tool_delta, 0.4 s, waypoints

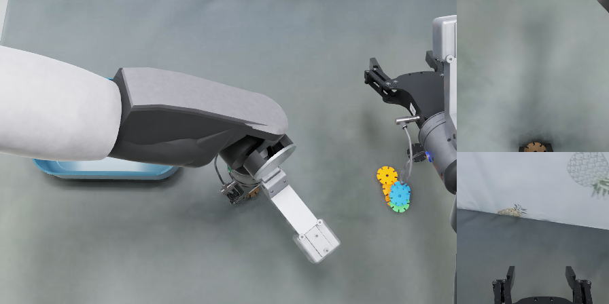R 217 689 314, -11 56 82, 99 1 12, 70. L 9 843 176, 0 100 1, -78 1 -63, 30. Camera 864, -3 96 27, 100 3 0

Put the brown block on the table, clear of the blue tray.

L504502503499501499495
